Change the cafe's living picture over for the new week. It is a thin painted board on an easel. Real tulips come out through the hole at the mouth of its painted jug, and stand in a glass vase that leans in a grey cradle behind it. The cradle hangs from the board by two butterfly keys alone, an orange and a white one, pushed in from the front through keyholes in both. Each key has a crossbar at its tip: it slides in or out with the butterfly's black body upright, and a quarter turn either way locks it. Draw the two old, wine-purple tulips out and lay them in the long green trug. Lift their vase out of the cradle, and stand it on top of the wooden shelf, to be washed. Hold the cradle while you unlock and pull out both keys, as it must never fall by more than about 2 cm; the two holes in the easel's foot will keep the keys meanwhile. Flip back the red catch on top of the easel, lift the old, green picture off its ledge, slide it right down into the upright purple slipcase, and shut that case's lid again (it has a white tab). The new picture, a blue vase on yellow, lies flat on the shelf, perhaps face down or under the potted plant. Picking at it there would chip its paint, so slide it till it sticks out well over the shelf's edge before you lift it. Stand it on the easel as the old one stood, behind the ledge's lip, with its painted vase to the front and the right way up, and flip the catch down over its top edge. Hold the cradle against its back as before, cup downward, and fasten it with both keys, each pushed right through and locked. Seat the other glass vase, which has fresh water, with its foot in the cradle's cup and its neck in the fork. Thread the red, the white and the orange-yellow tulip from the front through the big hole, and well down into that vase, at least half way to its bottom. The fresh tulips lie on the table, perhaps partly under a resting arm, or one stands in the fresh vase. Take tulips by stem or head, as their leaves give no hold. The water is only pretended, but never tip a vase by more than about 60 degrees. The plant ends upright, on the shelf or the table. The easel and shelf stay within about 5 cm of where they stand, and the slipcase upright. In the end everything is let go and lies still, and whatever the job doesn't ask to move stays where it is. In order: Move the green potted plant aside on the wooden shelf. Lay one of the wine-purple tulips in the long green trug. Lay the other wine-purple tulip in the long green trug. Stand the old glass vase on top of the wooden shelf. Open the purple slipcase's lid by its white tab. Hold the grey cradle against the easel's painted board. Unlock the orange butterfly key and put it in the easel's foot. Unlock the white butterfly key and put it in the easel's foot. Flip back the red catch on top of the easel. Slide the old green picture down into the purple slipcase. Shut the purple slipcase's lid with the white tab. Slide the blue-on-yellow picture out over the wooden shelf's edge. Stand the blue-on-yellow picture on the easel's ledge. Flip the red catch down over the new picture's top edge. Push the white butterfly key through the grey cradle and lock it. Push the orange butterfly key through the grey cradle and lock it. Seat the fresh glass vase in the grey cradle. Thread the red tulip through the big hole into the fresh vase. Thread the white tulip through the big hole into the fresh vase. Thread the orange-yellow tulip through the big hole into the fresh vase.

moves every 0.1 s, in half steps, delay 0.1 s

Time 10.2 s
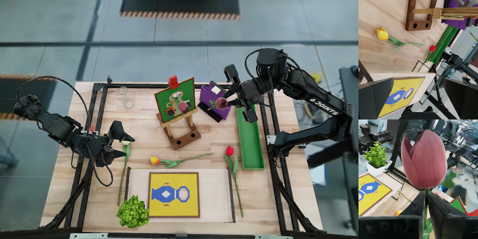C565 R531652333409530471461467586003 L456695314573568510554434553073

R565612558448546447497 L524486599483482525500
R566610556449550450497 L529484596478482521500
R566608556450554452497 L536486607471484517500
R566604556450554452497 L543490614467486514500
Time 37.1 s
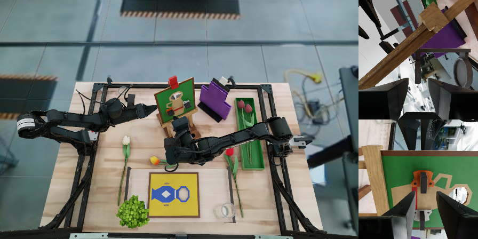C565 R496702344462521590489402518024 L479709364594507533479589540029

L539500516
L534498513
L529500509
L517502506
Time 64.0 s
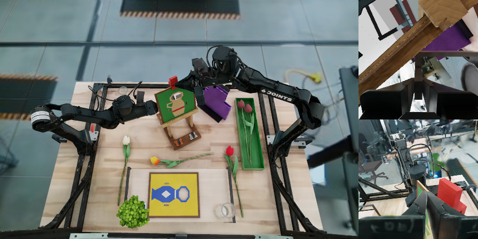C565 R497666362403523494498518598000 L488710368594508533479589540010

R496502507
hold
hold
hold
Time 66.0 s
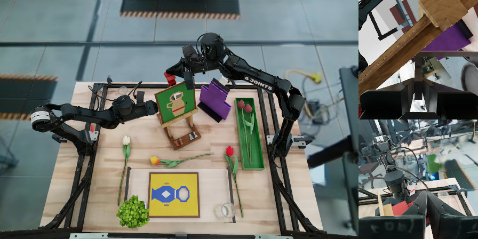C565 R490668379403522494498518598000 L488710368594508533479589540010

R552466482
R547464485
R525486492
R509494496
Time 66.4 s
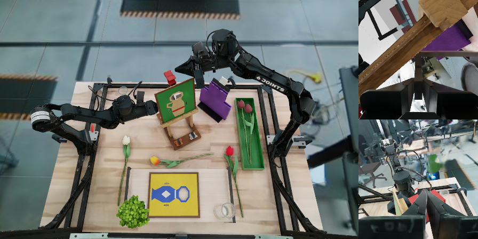C565 R499662376403522494498519598000 L488710368594508533479589540010

hold
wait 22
R519518499485488494524
R542536498472474489524
R576536503493458496518
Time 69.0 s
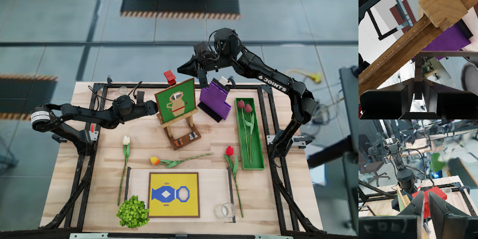C565 R502663375404524487493524597012 L488710368594508533479589540010

R596528504518448511500
R580544508527454517500
R557562504518464517500
R527564499500480506500
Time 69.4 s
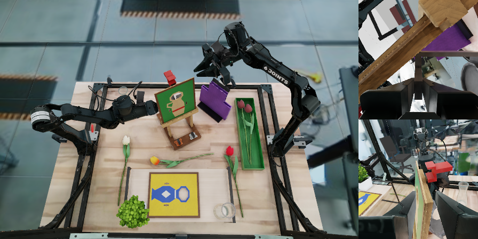C565 R518670377411520460462515591023 L488710368594508533479589540010

R511552497486490498500
R490528489487496495500
R477518486495498497500
R469510484
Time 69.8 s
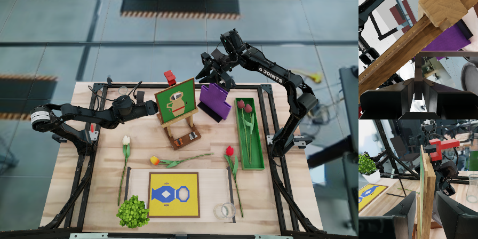C565 R519679375414517453456520588023 L488710368594508533479589540010

R465508483
R478504490
R492502498
R501504502498502499476
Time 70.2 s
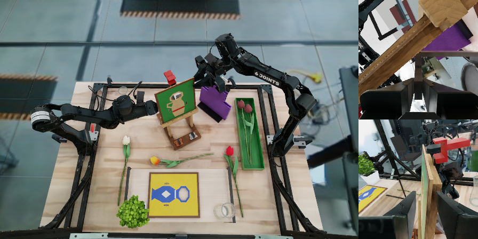C565 R514680372414517452456520587023 L488710368594508533479589540010

R499502502498500499476
R499500502500500500488
hold
hold
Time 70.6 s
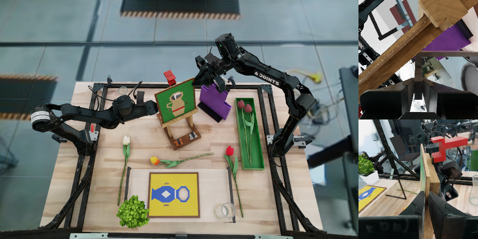C565 R514681373414518453456520588003 L488710368594508533479589540010

hold
hold
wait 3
R500486500
R501472502
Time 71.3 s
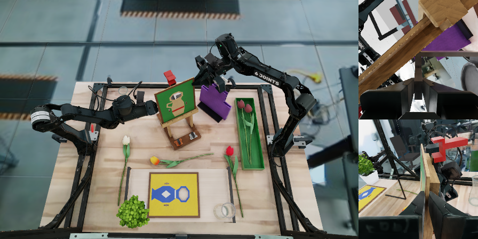C565 R514680373414517453456520588003 L488710368594508533479589540010

R503464495
R507464487
R514456477500502500497
R520448470501504498497
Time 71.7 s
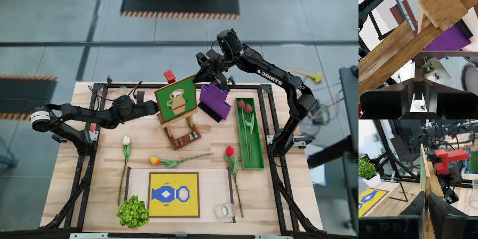C565 R515674372413518453457521588003 L488710368594508533479589540010

R537450470501520488497
R549458471502534478497
R572464469507548473497
R588464465509554473497
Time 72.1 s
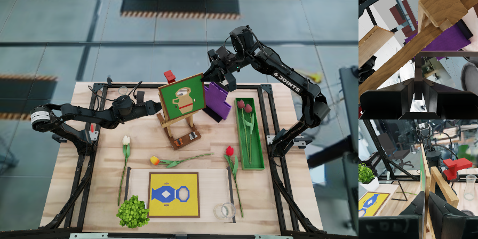C565 R523664366409528468474522594003 L488710368594508533479589540010

R598472472513560481497
R603480479516560486497
R595488500518562492497
R587488514521562499497
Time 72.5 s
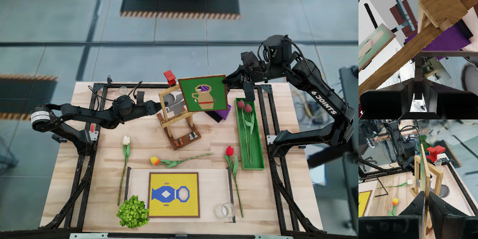C565 R542658360409541509516513598003 L488710368594508533479589540010

R572492535523562508497
R560492549522560512497
R542496554519552515497
R530498553516546517497
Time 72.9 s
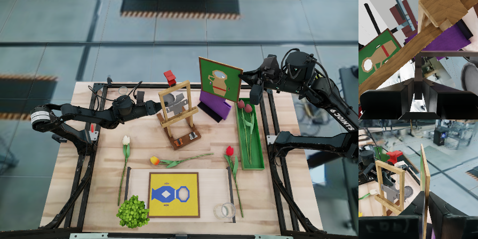C565 R556657367420533551554500584003 L488710368594508533479589540010

R513506536510530511497
R507512520505518505497
R502520507503506503497
R501526502
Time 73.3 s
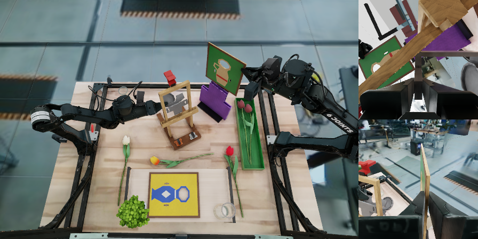C565 R559659373430524567569499573003 L488710368594508533479589540010

R501518502
R500504500
hold
hold
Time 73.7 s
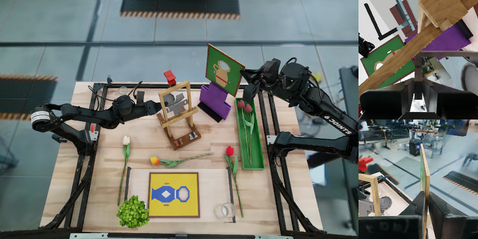C565 R559662374430524567569499572003 L488710368594508533479589540010

hold
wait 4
R500506500
R500514500
R498520501
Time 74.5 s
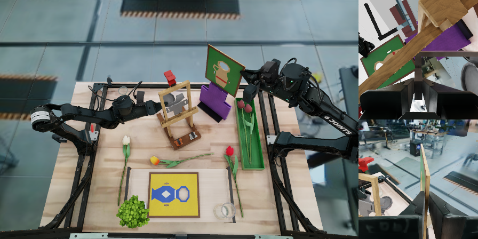C565 R559662374430523567569499572003 L488710368594508533479589540010

R497520503
R498518501
R499516502499502498497
R499510502
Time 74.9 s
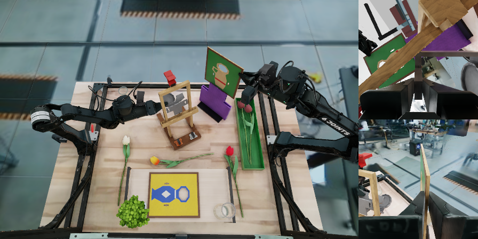C565 R558666374430524567569499572003 L488710368594508533479589540010

hold
hold
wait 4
R499526502
R498548501
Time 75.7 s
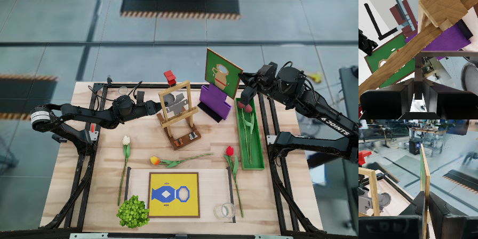C565 R558667374430524567569498572003 L488710368594508533479589540010

R496564501
R496566501498498499497
R496548501
R497532503
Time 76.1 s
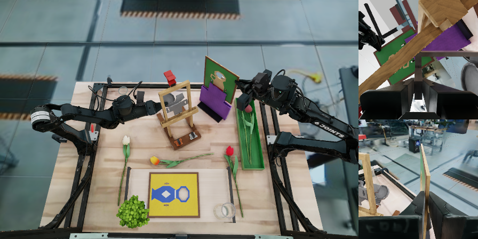C565 R558679374431526567569498572003 L488710368594508533479589540010

R498522501
R498524499501500502497
R503530495505500503497
R509538490507500506497
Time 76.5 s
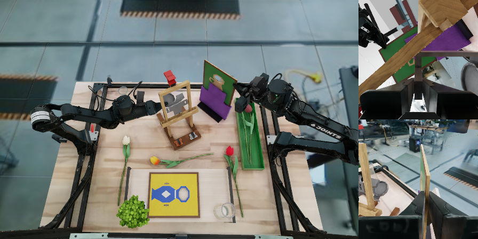C565 R558685375430524567569499572003 L488710368594508533479589540010

R511550488508500508497
R512560487508500508497
R506572491505500503497
R501576496
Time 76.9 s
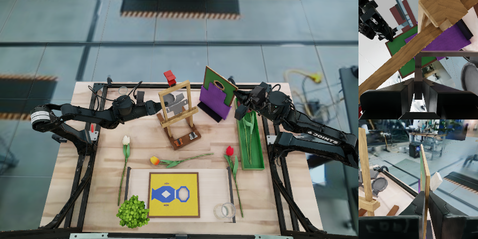C565 R560696372429518568569499572003 L488710368594508533479589540010

R498578499
R500580500
R500562500
R498544499
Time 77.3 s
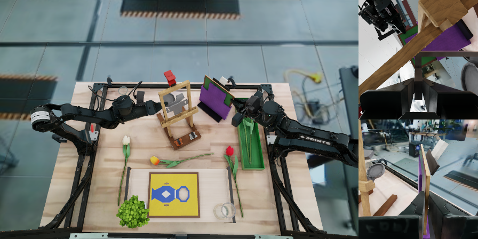C565 R560711372429517569570498572003 L488710368594508533479589540010

R498520499
R500506500
hold
hold
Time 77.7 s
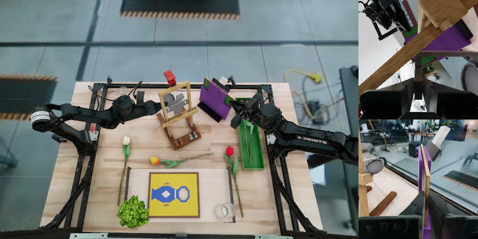C565 R560715372429517569570498572003 L488710368594508533479589540010

hold
hold
R500500500500500500515
R498502499500500500515
R500500500500500500512
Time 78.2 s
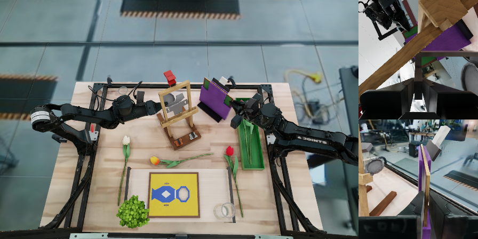C565 R560715372429517569570498572010 L488710368594508533479589540010

hold
hold
hold
hold
